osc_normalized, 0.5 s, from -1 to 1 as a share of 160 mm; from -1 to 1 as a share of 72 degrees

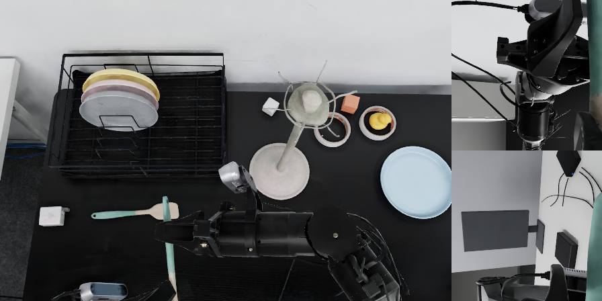R 243 47 450, 7 96 -25, 3 -26 -97, 36. L 163 48 440, 57 -75 34, -2 40 92, 12. Camera 159 -31 1052, 32 0 -95, -1 -100 0

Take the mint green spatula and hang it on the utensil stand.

[0.001, 0.001, -0.001, -0.002, -0.003, 0.000, 0.38, 0.000, 0.000, 0.000, 0.000, 0.000, 0.000, 1.00]
